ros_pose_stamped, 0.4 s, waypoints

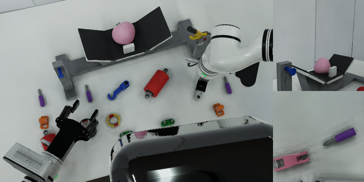R 353 -202 24, 19 -9 -98, -86 47 -22, 0. L 305 130 119, 74 -65 -17, -66 -75 0, 47. Camera 16 71 922, 36 -9 -93, -24 -97 0
right_pose: {position: {x: 0.3527, y: -0.2015, z: 0.0242}, orientation: {x: -0.509, y: 0.854, z: -0.091, w: 0.059}}
right_gripper: {position: 0.0000}
left_pose: {position: {x: 0.3050, y: 0.1302, z: 0.1194}, orientation: {x: 0.717, y: -0.267, z: 0.603, w: 0.226}}
left_gripper: {position: 0.0475}

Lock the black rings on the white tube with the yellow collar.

right_pose: {position: {x: 0.3538, y: -0.1977, z: 0.0232}, orientation: {x: -0.510, y: 0.853, z: -0.090, w: 0.057}}
left_pose: {position: {x: 0.3048, y: 0.1301, z: 0.1193}, orientation: {x: 0.717, y: -0.267, z: 0.603, w: 0.226}}
left_gripper: {position: 0.0476}
